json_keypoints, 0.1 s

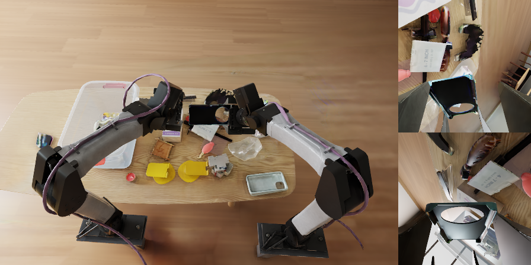R 383 -70 178, 62 16 -77, -78 -4 -63, 77. L 376 102 209, 73 -3 -68, 68 -8 73, 87. Camera -137 3 865, 54 3 -84, 6 -100 0
{"right": {"points": [308.5, -89.8, 270.1, 420.1, -68.7, 208.1, 345.1, -72.2, 147.2]}, "left": {"points": [287.9, 105.4, 290.3, 411.8, 98.0, 247.5, 339.3, 106.1, 169.5]}}

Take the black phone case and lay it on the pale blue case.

{"right": {"points": [288.7, -120.9, 271.8, 388.1, -93.9, 196.8, 316.9, -99.8, 149.4]}, "left": {"points": [285.4, 116.1, 303.4, 407.6, 98.0, 258.7, 335.1, 114.9, 181.8]}}
